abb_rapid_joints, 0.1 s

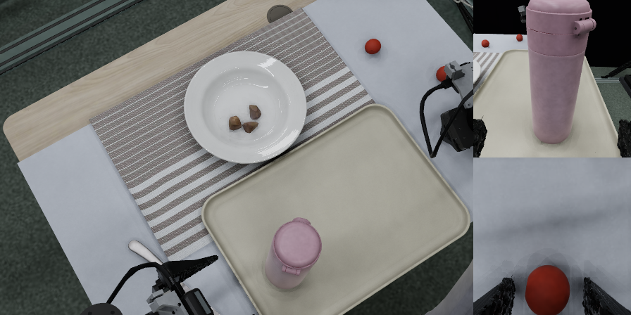R joints -54 117 81 -45 -10 -45, 266 -543 16, 22 -3 -97, -15 -99 -1, 49. L joints -28 91 26 46 59 16, 225 -58 132, 1 -99 -16, -100 -1 1, 93. Camera 116 -6 956, 30 -19 -93, -52 -85 0
T_ROB_R: MoveAbsJ [-53.8,117.1,80.7,-44.6,-9.6,-44.5], vmax, fine, tool0;
T_ROB_R: g_MoveTo 49.5;
T_ROB_L: MoveAbsJ [-28.1,91.2,26.5,45.7,59.3,16.4], vmax, fine, tool0;
T_ROB_L: g_MoveTo 93.3;

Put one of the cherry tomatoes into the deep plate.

T_ROB_R: MoveAbsJ [-53.8,117.1,80.7,-44.6,-9.7,-44.5], vmax, fine, tool0;
T_ROB_R: g_MoveTo 48.5;
T_ROB_L: MoveAbsJ [-28.0,91.2,26.5,44.7,59.9,16.7], vmax, fine, tool0;
T_ROB_L: g_MoveTo 93.6;
